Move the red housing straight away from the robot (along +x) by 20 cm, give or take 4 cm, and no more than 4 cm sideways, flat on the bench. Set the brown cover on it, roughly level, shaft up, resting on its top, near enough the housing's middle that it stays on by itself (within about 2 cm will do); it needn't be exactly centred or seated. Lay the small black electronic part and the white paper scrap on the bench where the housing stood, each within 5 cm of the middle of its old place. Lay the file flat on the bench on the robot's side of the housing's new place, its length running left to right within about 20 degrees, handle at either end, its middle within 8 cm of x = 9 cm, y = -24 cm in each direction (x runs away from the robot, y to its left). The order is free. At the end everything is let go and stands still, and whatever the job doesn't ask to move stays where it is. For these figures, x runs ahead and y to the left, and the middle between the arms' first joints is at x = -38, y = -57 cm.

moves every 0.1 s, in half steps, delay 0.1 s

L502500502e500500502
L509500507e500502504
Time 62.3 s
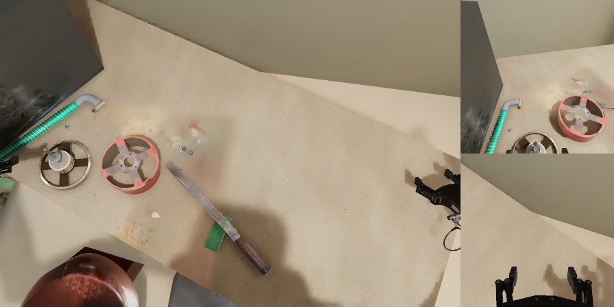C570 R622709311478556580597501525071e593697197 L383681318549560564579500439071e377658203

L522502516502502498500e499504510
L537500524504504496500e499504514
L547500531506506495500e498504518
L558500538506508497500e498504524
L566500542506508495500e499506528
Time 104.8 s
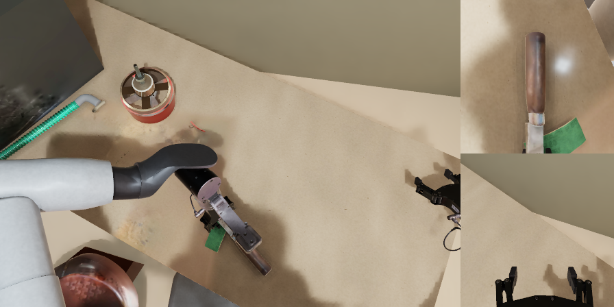C570 R622709311478556580597501525071e593697197 L497739289517597482426500432025e417639283

L498484500
L498466500e496474500
L498452502e494468499
L499456506
L500468504
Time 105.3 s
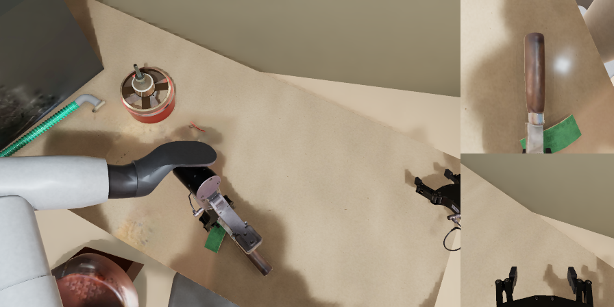C570 R622709311478556580597501525071e593697197 L497733289516597482426500432025e417635283

L502480502
L500490502
L500496502
L500496502
L500496502
L500496502
L500496500
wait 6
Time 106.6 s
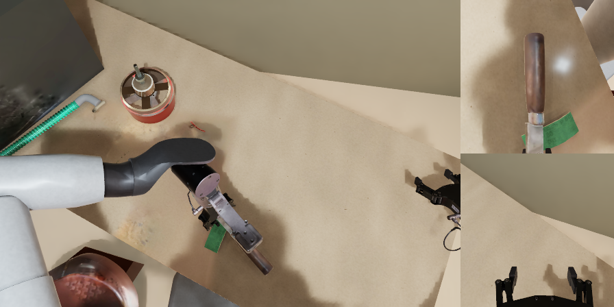C570 R622709311478556580597501525071e593697197 L497730289517597483426501432025e415633282

hold
L487500511500496500490
L474500523500492500490
L448500545500484500490
L430502563500476502490
L413502579500470502490
L408502582500470500490
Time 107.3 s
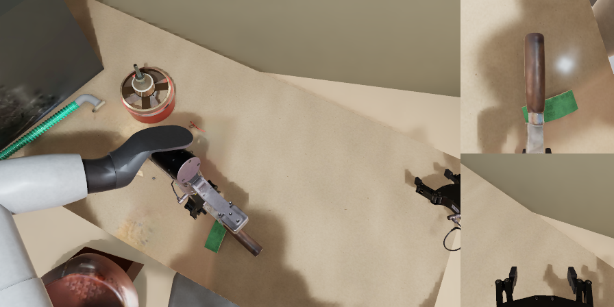C570 R622709311478556580597501525071e593697197 L486729298519597485436500424025e408633278

L404502584500468500490
L404502582500468500490
L404502584500468500490
L404502584500468502490
L402504584500468502490e493496495
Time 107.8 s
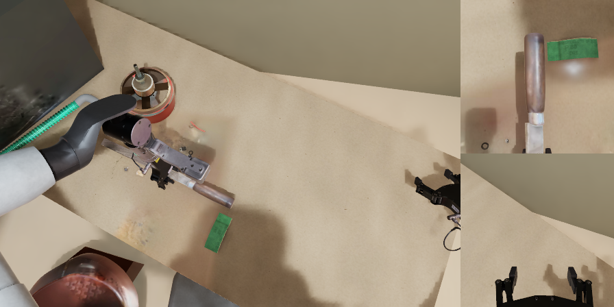C570 R622709311478556580597501525071e593697197 L463729319522597490458500409025e400633272

L403504580500470500490
L415522571500474502490
L433542557500478502490
L466552525500490502490
L487546509
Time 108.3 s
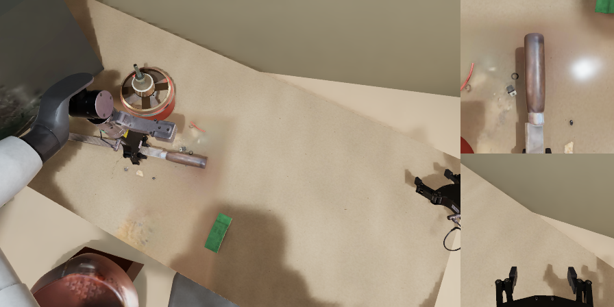C570 R622709311478556580597501525071e593697197 L444734336524597495480500402025e400635273

L498530500
L498518500
L498512500
L498510500
L498510498
